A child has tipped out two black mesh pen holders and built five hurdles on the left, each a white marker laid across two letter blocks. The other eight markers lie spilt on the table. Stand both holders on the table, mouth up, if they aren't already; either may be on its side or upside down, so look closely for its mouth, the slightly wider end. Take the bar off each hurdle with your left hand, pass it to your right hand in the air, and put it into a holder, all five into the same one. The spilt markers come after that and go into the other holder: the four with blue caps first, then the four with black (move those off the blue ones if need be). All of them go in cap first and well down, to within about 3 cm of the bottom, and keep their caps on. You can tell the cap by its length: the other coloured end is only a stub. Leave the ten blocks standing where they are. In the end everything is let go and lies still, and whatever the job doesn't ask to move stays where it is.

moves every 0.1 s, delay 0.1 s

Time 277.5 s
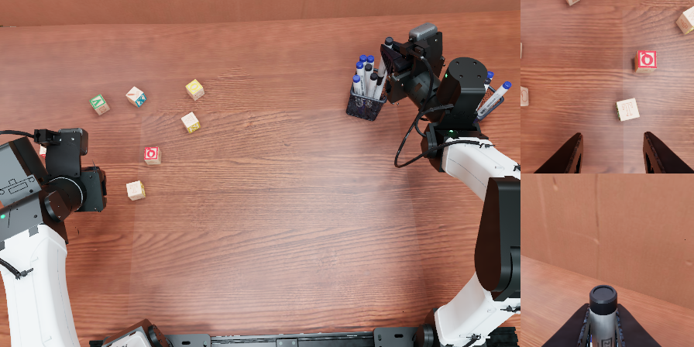C570 R554678378456519588589498545014 L420680314498583556600500504036

R506557490494500500500
R505550491494500500500
R504544491495500500500
R504532491495500500500
R504523491495500501500
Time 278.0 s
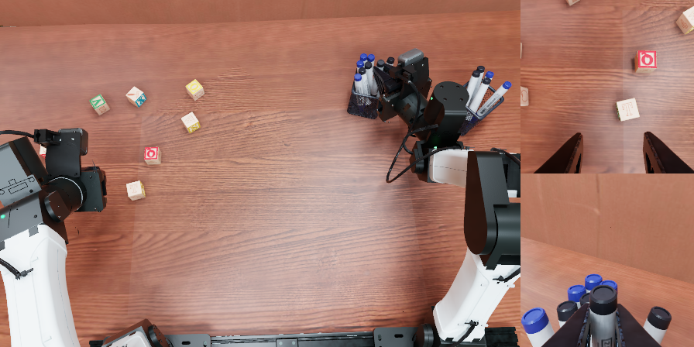C570 R554693378456521587589498546014 L420680314498583556600500504036

R505514492496500501500
R504512492496500501500
R504513492496500501500
R504513492496500501500
R504513492496500501500
R504513492496500501500
R505513492496500501500
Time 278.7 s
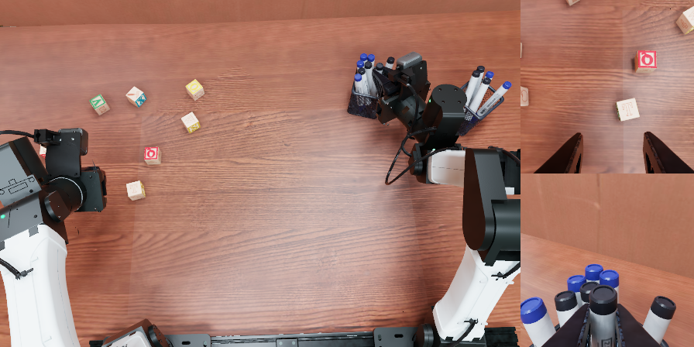C570 R554693377456521587589498546014 L420680314498583556600500504036

R504512493496500501500
R504511494496500501500
R503511495496500500500
R503511495496500500500
R503511495496500500500
R503510495496500500500
R503510495496500500500
R503510495496501500500
R503510495496501500500
R503510495496501500500
R503510495496501500500
R503510495496501500500
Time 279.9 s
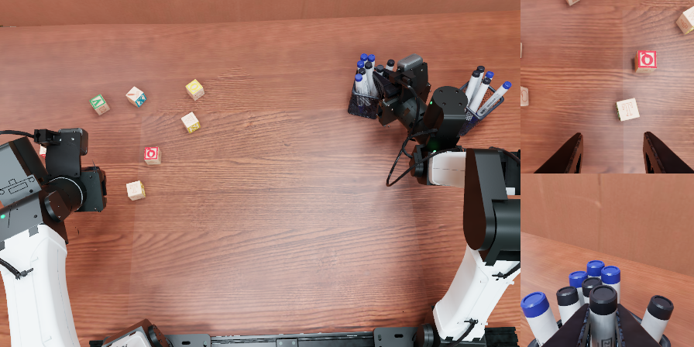C570 R554694377455521587589499546014 L420680314498583556600500504036

R503510495497500500500
R503505498
hold
hold
hold
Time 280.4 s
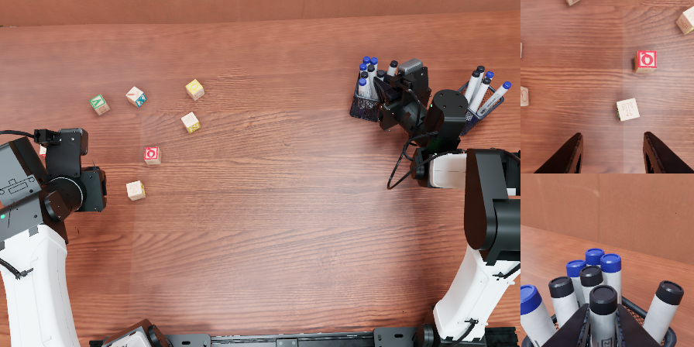C570 R555696375456524586589500546014 L420680314498583556600500504036

hold
R502488497502500500523
R503476493503500500523
R505465487503500500512
R505452483504499499500
R506430485508499499500
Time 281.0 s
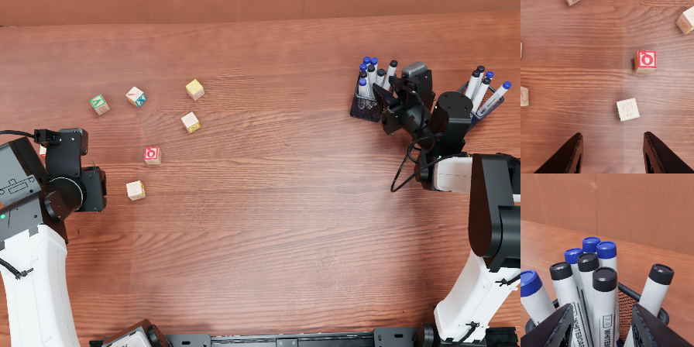C570 R558692371457528586590502544036 L420680314498583556600500504036

R506416488510499498500
R509419477506499497500
R513426468502500495500
R519431458500501493500
R521436451498501491500
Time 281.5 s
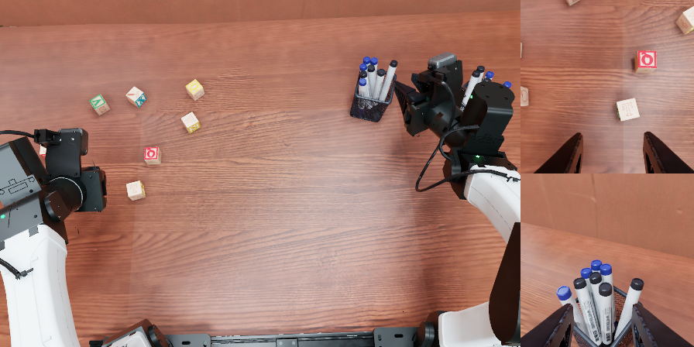C570 R566675356461542582591506541036 L420680314498583556600500504036

R523442447497501489500
R524445447497501488500
R521459454498500488500
R518471461498498490500
R509483479500497493500
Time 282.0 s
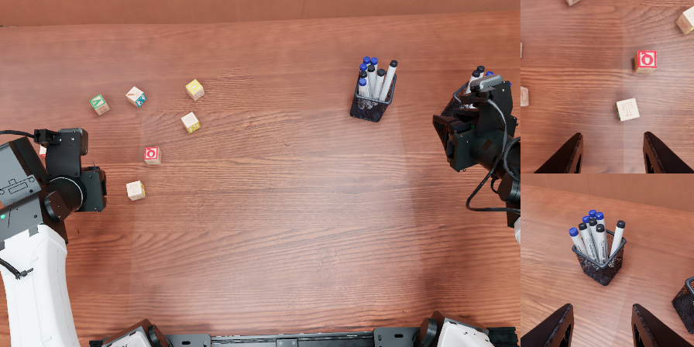C570 R577669333469561573593505535036 L420680314498583556600500504036

R503487494503496495500
R498483502506496496500
R498483502506497498500
R498482503506498499500
R497483503505498499500
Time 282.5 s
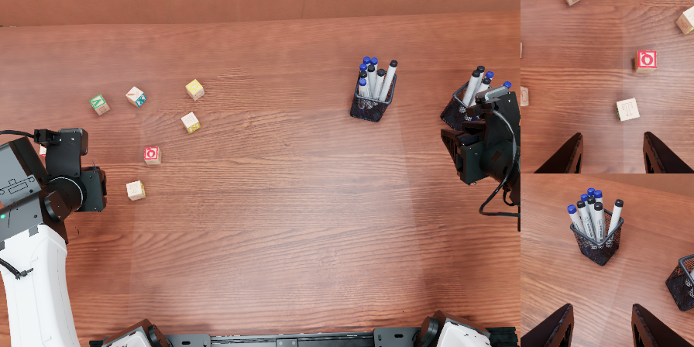C570 R577669332469563572593503537036 L420680314498583556600500504036

R497483503505499499500
R497483503505499499500
R497483503505499499500
R497483503505499499500
R497483503505499499500
R498483503505499499500
R499486502504499500500
R499490500503499500500
R498493500
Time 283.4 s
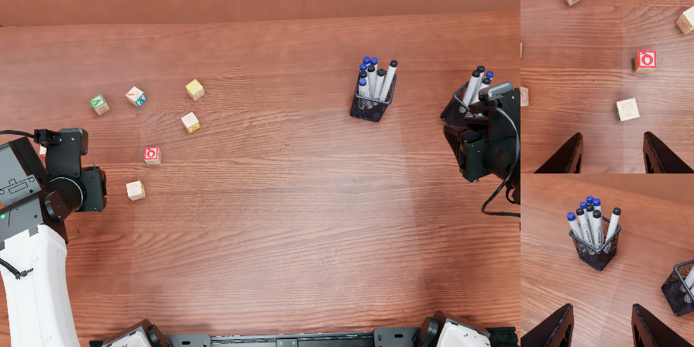C570 R578666332470561573593501537036 L420680314498583556600500504036

R497494500
R497494500
R498494500
R498494500
R498494500
R498494500
R498494500
R498494500
R498494500
R499496500
hold
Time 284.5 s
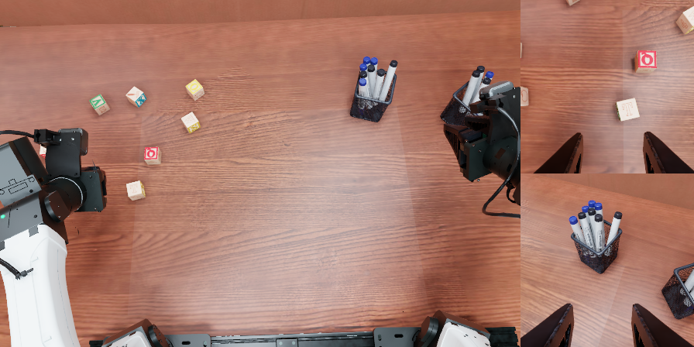C570 R577665332469560574592501538036 L420680314498583556600500504036

hold
hold
hold
hold
hold
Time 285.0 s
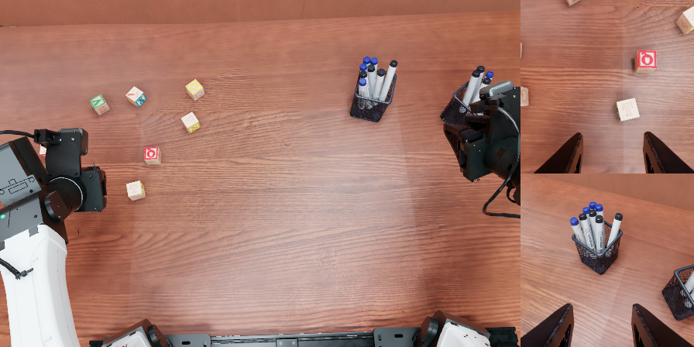C570 R577665332469560574592501538036 L420680314498583556600500504036

hold
hold
hold
hold
hold
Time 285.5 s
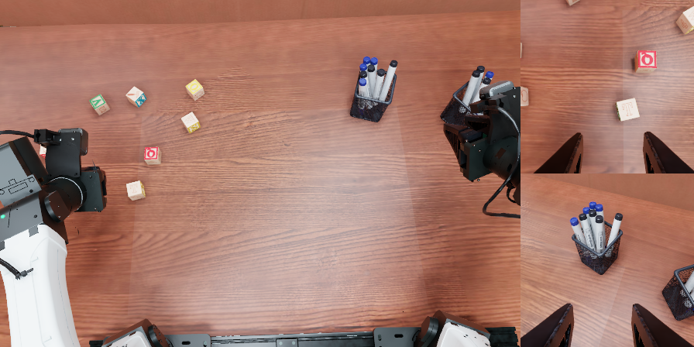C570 R577665332469560574592501538036 L420680314498583556600500504036

hold
hold
hold
hold
hold
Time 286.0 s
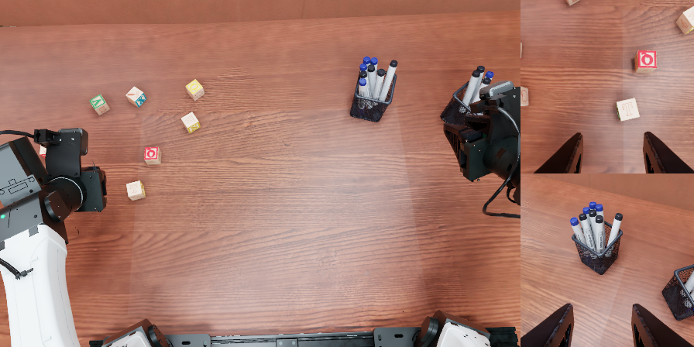C570 R577665332469560574592501538036 L420680314498583556600500504036

done
